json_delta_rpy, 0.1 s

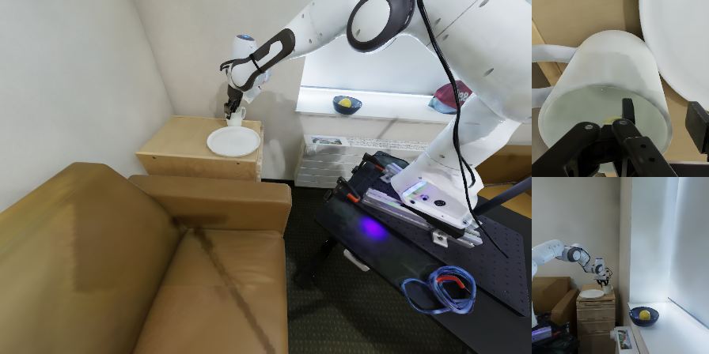R 824 195 277, 29 11 -95, -44 90 -3, 45. Camera 95 635 674, 49 -50 -72, -67 -74 6

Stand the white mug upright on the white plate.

{"arm": {"rotation": {"roll": 0.1, "pitch": 0.0, "yaw": -0.1}, "grip": 0.49}}
